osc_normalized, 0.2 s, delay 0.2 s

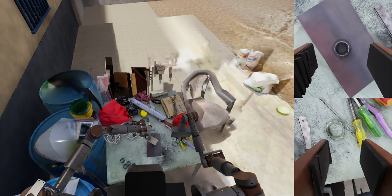R 487 -272 119, 1 -1 -100, -8 -100 0, 31. L 489 -53 95, 31 -21 -93, -58 -81 -1, 52. Camera -114 -10 1256, 68 -1 -73, -3 -100 -2

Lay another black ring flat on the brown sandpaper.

[0.000, 0.000, 0.000, 0.000, 0.000, 0.000, 0.14, -0.014, 0.003, -0.019, 0.002, 0.006, -0.015, -0.45]
